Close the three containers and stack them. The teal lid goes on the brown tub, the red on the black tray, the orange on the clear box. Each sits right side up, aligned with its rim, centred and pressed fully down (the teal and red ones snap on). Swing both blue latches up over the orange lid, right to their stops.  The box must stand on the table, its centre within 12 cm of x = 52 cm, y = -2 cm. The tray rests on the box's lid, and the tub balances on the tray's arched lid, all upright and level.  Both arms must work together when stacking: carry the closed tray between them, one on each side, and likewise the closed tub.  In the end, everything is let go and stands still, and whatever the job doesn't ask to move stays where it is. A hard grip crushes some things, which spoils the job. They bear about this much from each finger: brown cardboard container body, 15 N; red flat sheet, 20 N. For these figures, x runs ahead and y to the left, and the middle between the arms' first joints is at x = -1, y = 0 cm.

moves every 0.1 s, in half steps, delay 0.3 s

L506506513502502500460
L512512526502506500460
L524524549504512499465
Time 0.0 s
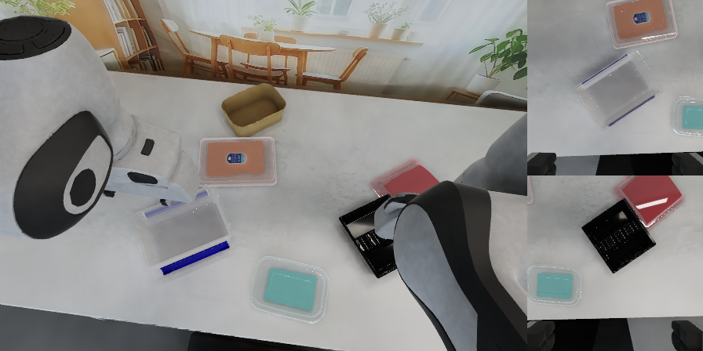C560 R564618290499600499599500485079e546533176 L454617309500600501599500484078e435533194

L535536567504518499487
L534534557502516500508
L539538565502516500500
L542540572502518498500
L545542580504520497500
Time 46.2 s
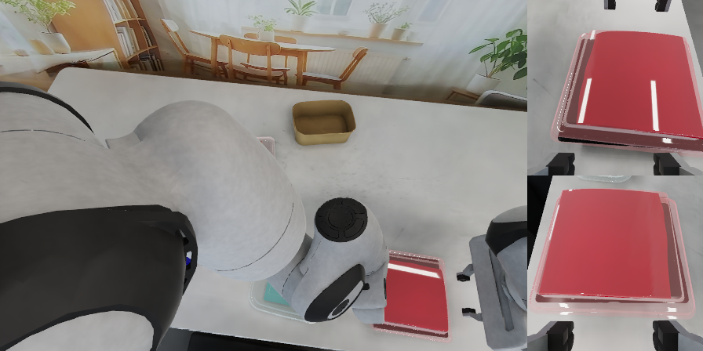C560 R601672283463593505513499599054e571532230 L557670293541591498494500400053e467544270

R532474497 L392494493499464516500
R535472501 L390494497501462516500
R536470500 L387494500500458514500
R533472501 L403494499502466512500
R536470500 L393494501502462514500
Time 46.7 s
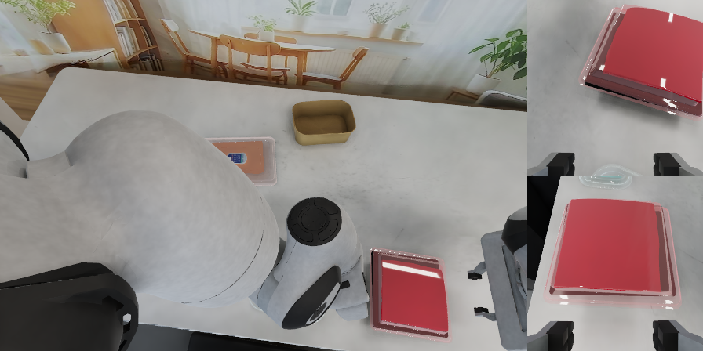C560 R604667282463593506512498599054e567530226 L543667295535594504516498401053e462537261

R536468500 L385494502500458514500
R535472501 L401494500500466512500
R536470500 L396494496500462512500
R536468498 L388492498498458512500
R534472499 L402494497500466512500
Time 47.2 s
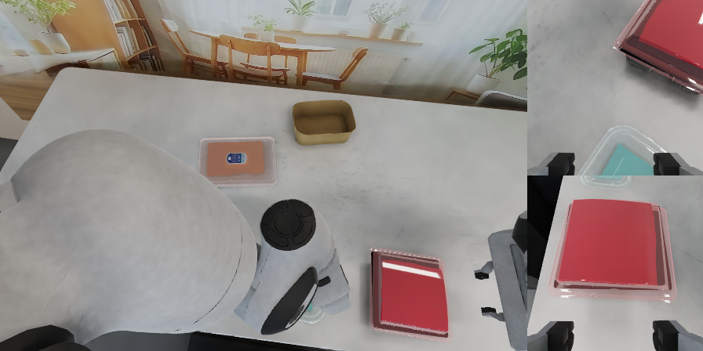C560 R606665282463593506512498599054e567529226 L530667297529595509538498407053e460534255

R536470498 L394494499498462512500
R538468498 L387494500496458513500
R534470499 L406494493496466513500
R536468498 L397494492496462513500
R536468498 L390492493494458513500
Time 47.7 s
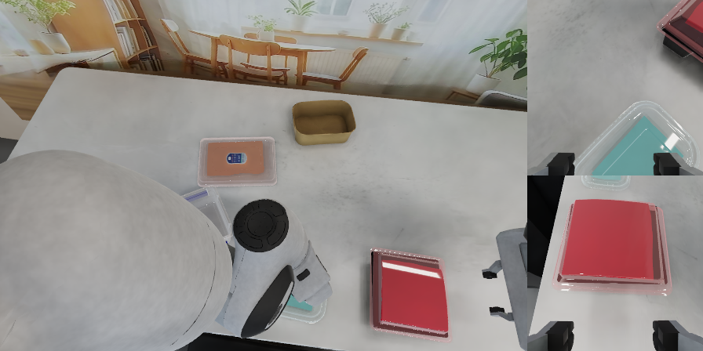C560 R608663282463593506512498599054e567529225 L517667300523596514557498418053e458531249

R534470499 L403494491494466511500
R536470496495502497500 L394494493494464511500
R538468496495502497500 L388494494492458511500
R534472497495502497500 L405496491494466511500
R536470496 L397496492494462511500
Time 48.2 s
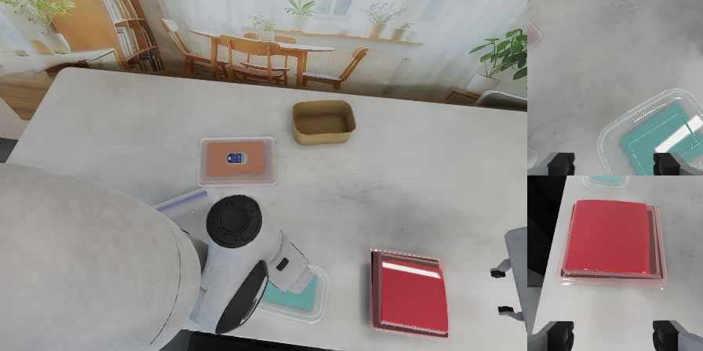C560 R611661282463593506512498599054e566529224 L504667302517597516574498433053e455529244

R536468496 L392496493492458511500
R534472495 L407496489491466509500
R536470494 L397496490491462509500
R538468494 L391496489491458509500
R534470497 L409496486491466508500
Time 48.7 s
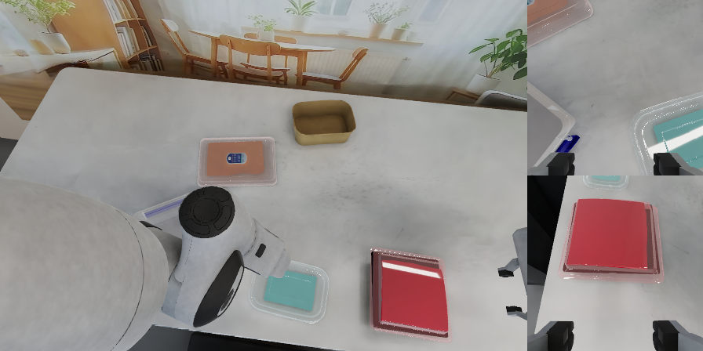C560 R613659282464593506512498599054e566529223 L491667305511598515588498452053e453528241

R536470496 L400498486491462508500
R538468494 L397498486489458508500
R536472494494502499500 L412498484491466508500
R538470494494502499500 L404498485491464508500
R538468494 L398498486489458506500
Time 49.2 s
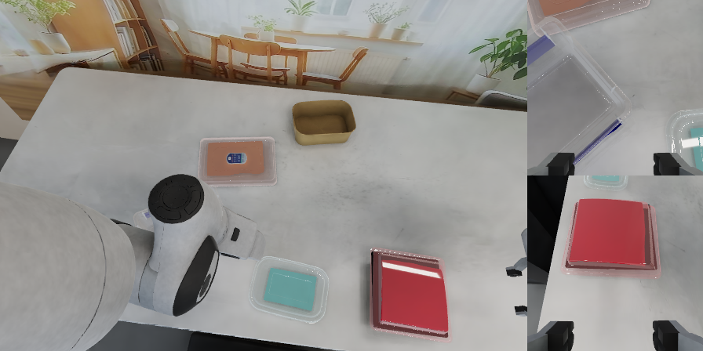C560 R616657281464593507512498599054e566529223 L478666308506599513596498473053e450528239

R534472495 L414498481491466506500
R536470494 L406498483489464506500
R537468492 L402498483489458506500
R535470492495502497500 L420498480489466506500
R537470492495502497500 L414496483488464504500
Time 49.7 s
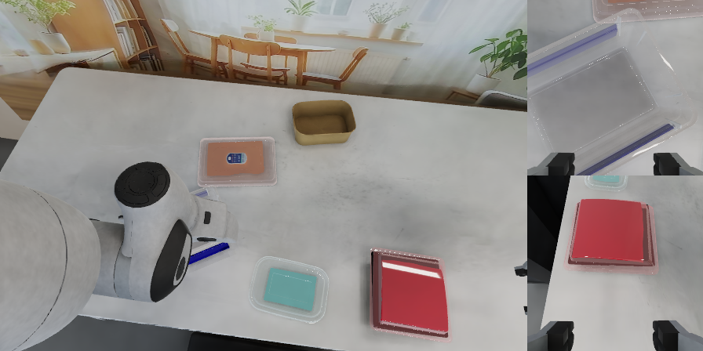C560 R618655281463593506512498599054e566529222 L465666310503599510600498495053e448527238

R535470492 L419496485488464502500
R533472493494500499500 L429496485490468502500
R533472493494500499500 L433496486490470502500
R533472493 L441498485490474502500
R531474493 L447498484490476502500
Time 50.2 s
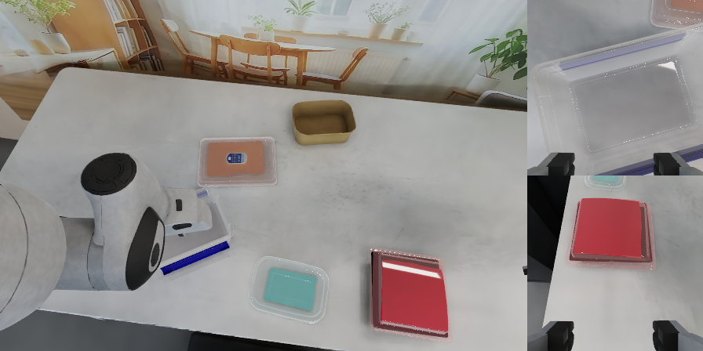C560 R620653281464593507512498599054e566529222 L451667311501600506598498517053e446527238

R529478493 L459498482490482502500
R527480494 L465502481490484502500
R527484492 L469506481492486501500
R527484492 L471508480492488501500
R527486492 L473510480492490499500
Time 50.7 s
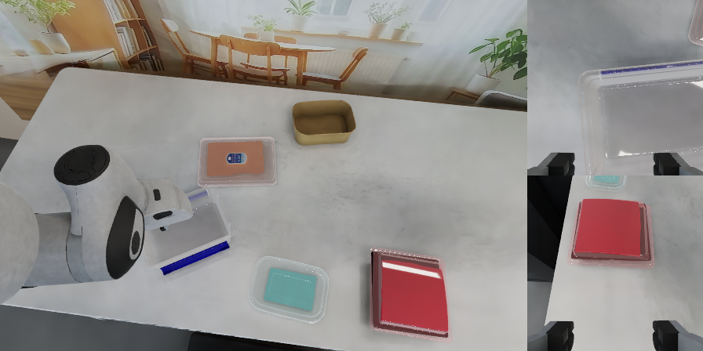C560 R622651281463593507512498599054e566529222 L443666313500600504595498531053e445527239

R527488494 L475512482492490499500
R527492494 L475516482492490499500
R527494494 L477516483492490499500
R527494494 L481514483492492499500
R527494494 L485512482492494501500
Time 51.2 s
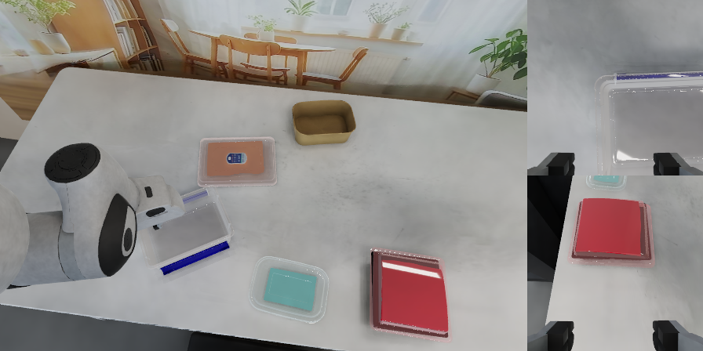C560 R622651280464593507512498599054e566529222 L440666313500600504593498537053e444527240

R528494496 L489510482494496501500
R528494496 L491508479494498501500
R524494496 L491506479494498501500
R516494499 L491506479494498501500
R508496501 L491504481
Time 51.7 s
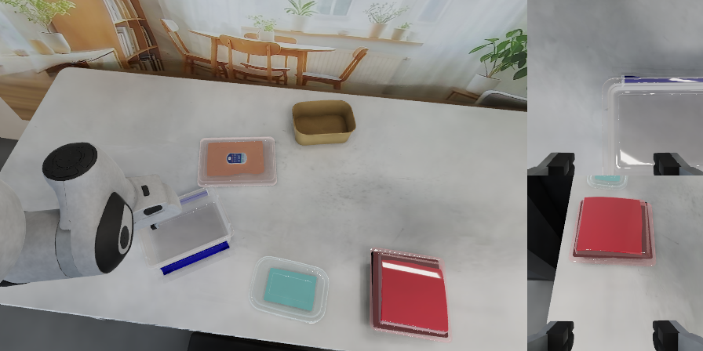C560 R623651280464593506512498599054e566529222 L438668313500600502592499539053e442528242

L493504483
L496502486
L498500490
L499498494
L500496498
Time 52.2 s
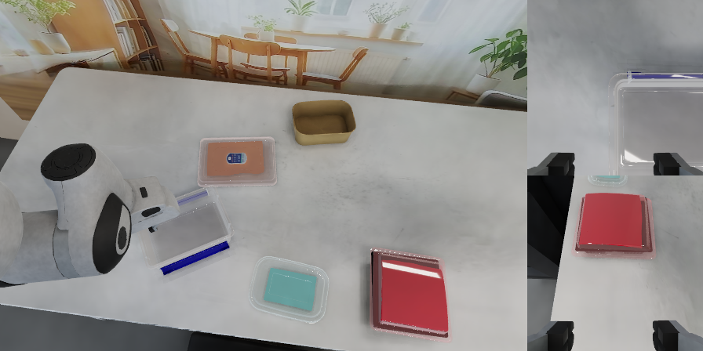C560 R626650280464593504512500599054e568529222 L437669312500600500592500540053e442528242

L500496500
L500494500
L500494500
L500496500
hold
hold
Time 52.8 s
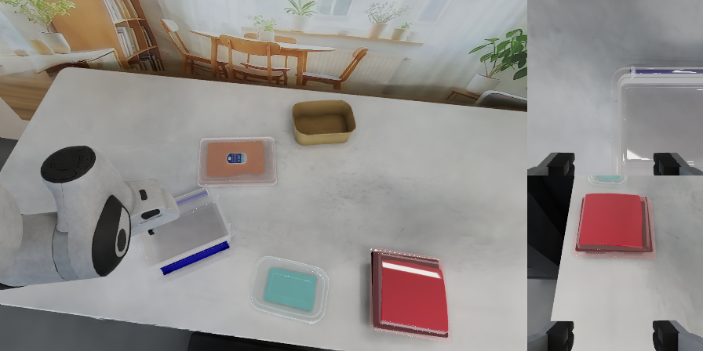C560 R626651280464593504512500599054e568529222 L437669311500600499592500540053e442528242

hold
hold
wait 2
L502510500500500500490
L504518499500500500490
L504528499
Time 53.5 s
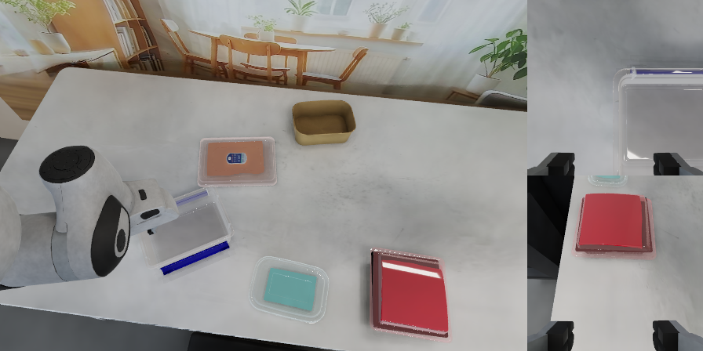C560 R626651280464593504512500599054e568529222 L437668311500600500592500540053e442527241

L504536501502498498507
L503540504
L501538506
L499536506
L497534509
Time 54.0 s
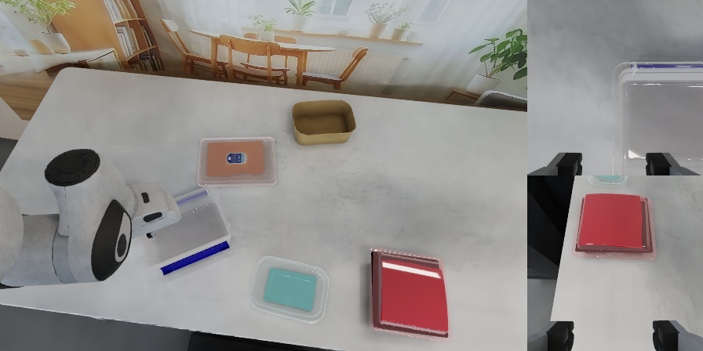C560 R626651280464593504512500599054e568529222 L437670310499600499592501540043e442528243

L498532511
L498532511
L500530512
L500524514
L502518514
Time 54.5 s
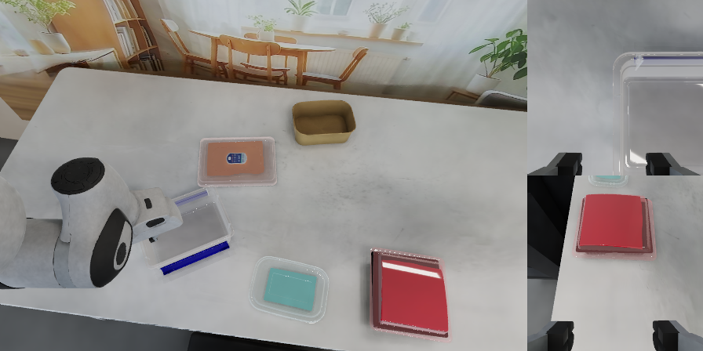C560 R626650279464593504512500599054e567529222 L437674309499600499592501540043e439529248

L503514516
L503512518
L503510518
L502510514
L502510510
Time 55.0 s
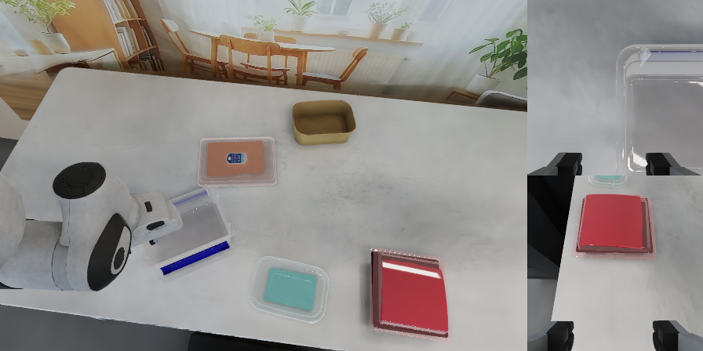C560 R626650279464593504512500599054e567529222 L437676309499600499591501540043e438530251

L501506506
hold
hold
hold
L498496498
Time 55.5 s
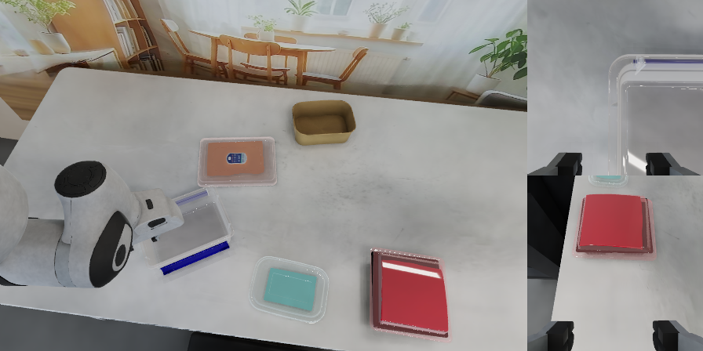C560 R626650279464593504512500599054e567529222 L437678311501600500591500541043e437531254

L500496498
L500496498
L498496498
L498496498
L500496498
L500496498
R500502502500500500491 L499496496500502502491
R500502502500500500491 L499498496500502502491
R500502502500500500483 L499492496500500502483
R500502502500500500483 L499486494498500500483
R500502500500500500491 L501478494498500500484
R500502500500500500488 L503472491498500500494
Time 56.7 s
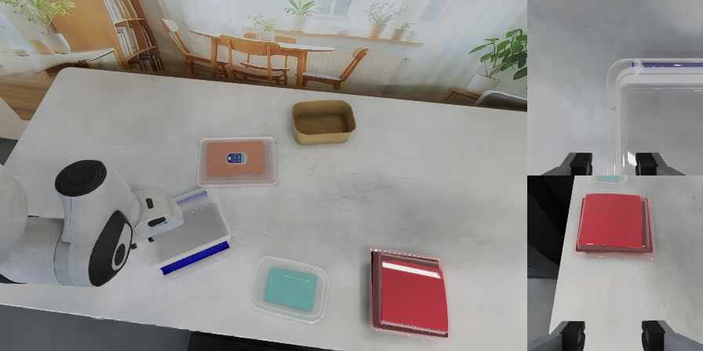C560 R626650279464593504512500599038e567529222 L437678311500600500592500540027e437531254

R498502502500500502486 L505458493498502500492
R499502504500500502488 L507448493498502500494
R491502518501500506500 L518440497498504500495
R487504530502500510500 L529436501500506500495
R476506554503498518500 L552444510500510500494
